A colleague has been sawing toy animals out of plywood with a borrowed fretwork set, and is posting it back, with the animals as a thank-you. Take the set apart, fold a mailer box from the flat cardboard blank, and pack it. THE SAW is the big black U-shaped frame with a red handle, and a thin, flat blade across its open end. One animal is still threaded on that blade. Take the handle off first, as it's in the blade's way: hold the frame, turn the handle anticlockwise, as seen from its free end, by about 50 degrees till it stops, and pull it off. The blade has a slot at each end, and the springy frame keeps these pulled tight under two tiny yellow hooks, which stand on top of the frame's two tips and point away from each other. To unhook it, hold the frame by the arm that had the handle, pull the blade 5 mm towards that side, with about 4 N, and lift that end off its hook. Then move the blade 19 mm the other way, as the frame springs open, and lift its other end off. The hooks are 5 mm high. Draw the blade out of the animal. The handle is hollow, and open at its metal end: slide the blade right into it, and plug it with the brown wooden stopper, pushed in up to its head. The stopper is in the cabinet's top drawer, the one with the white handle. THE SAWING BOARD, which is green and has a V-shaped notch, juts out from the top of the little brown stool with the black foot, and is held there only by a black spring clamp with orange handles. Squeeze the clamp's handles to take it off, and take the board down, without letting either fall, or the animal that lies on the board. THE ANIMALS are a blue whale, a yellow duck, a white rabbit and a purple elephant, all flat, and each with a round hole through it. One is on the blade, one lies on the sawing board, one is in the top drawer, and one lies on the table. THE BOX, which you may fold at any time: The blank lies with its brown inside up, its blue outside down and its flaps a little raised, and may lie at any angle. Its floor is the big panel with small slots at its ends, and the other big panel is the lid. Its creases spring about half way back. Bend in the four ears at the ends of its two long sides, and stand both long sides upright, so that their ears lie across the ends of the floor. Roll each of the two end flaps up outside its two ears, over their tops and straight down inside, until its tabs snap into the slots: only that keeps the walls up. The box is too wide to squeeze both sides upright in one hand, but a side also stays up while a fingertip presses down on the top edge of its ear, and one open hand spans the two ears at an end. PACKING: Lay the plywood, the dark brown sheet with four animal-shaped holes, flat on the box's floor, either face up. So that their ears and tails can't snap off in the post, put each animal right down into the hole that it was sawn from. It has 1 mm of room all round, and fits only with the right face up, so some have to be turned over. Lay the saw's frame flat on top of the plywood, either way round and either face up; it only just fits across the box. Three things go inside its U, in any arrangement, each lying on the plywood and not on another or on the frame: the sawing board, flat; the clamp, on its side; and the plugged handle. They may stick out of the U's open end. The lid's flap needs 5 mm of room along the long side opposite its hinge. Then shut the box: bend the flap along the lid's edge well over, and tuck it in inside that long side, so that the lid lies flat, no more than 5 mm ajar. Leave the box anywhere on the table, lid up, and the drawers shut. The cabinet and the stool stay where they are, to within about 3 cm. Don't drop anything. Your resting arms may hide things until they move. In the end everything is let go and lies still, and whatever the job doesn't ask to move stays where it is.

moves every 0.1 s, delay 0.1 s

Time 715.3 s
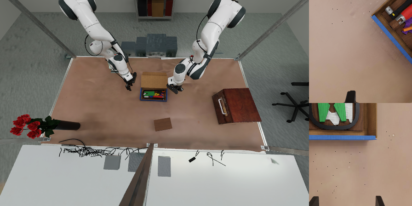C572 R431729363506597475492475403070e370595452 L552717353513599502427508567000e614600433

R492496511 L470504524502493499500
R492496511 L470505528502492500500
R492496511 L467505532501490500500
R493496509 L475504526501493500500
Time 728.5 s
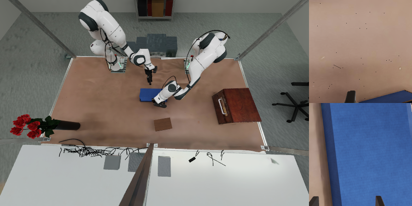C572 R486736380514584447485449415070e395604440 L495741322459591491409460509000e605631393

R513545472502497499500 L506525510497498499500
R516545473503497499500 L504514506
R517542477503498499500 L504504501
R517537481503499499500 L505500499498499498500
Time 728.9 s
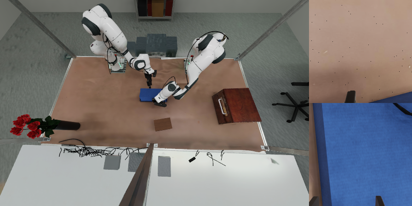C572 R485746373515584448487449415070e399609434 L495749325459590489409459508000e603633393

R516531484 L505499499497499498500
R514527486 L505499499498499498500
R512523487 L505499500498500498500
R510520488 L505498501
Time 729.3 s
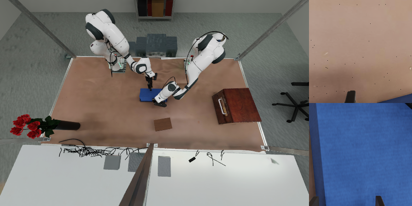C572 R487751370514584448487449415070e403612430 L495749325459590488409460508000e603633393

R509517490 L504497509
R509515493 L504498516
R509514495 L503500520
R508513496 L503502520
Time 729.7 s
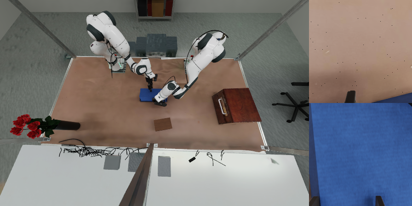C572 R488752368515584448487450415070e404614428 L496749327460591487408461509000e602631394

R507512496 L503503518
R505509497500500499500 L504504518
R502506496 L502506521
R500504497498500500500 L501506524
